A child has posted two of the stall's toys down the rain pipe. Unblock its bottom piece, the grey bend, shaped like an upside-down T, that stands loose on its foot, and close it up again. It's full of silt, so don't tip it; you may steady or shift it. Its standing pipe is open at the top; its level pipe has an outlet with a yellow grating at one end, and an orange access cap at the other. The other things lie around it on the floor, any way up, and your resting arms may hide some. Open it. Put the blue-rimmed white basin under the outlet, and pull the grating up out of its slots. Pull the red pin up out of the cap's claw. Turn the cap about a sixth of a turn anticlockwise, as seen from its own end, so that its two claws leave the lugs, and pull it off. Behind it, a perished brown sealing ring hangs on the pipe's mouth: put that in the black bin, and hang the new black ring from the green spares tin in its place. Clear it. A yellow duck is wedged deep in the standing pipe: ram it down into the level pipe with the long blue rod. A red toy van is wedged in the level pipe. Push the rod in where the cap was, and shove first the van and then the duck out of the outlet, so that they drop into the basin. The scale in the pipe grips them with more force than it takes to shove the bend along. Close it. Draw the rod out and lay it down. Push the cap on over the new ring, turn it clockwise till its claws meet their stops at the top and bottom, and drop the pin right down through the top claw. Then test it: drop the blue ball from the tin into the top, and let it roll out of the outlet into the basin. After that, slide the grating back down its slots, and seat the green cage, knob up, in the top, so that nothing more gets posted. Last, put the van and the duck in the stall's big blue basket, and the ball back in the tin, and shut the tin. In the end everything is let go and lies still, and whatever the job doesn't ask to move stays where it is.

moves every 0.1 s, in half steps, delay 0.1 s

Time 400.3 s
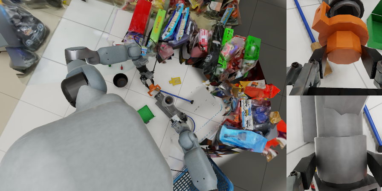C581 R563775255503590543571468563068e575656152 L516769308544563436430479432046e413676324

L498502485487492499490e500500500
L498504485487494499490
L500502488491496499490
L500504493
hold
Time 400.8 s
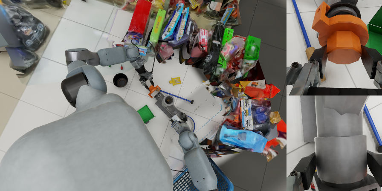C581 R563775255503590543571468563068e575656152 L516769305548556433433474430046e413677322

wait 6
L506498494501498498490
L512496488
L513496487501498498490
L509496494
L507498492
